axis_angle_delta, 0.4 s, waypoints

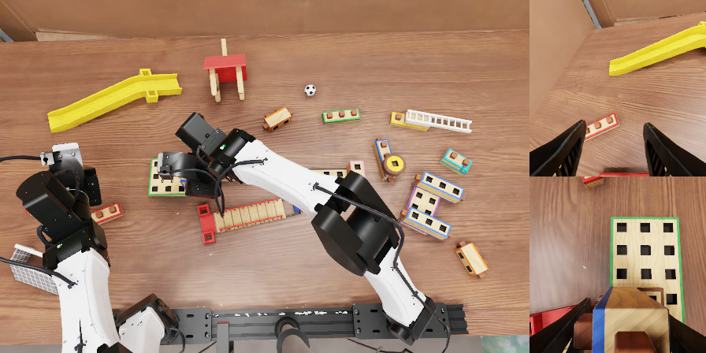R 301 196 72, 1 51 -86, 100 0 1, 45. L 299 430 169, 74 44 -51, 29 -89 -35, 53. Camera 27 32 872, 34 0 -94, -2 -100 -1

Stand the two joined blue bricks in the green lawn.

right position: -0.1 -0.2 -0.3; rotation: -0.97 0.11 -0.21 0.5; gripper: 6.5
left position: 0.0 0.0 0.0
